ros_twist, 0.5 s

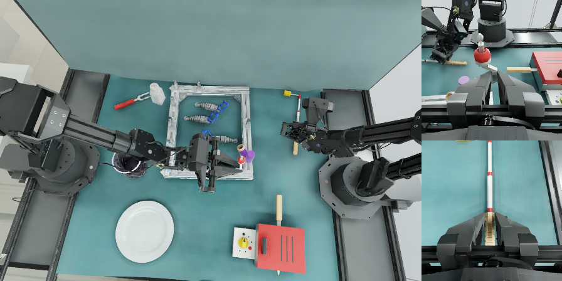R 205 -319 20, 61 -8 -79, -12 -99 1, 14. L -5 -85 165, -2 -98 -20, -100 2 -1, 6. Camera -175 -21 802, 36 2 -93, 7 -100 1

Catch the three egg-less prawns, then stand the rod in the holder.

right_twist: {linear: {x: -0.001, y: 0.000, z: 0.077}, angular: {x: 0.00, y: 0.00, z: 0.00}}
right_gripper: {position: 0.000}
left_twist: {linear: {x: 0.001, y: 0.065, z: -0.023}, angular: {x: 0.11, y: 0.01, z: 0.00}}
left_gripper: {position: 0.000}
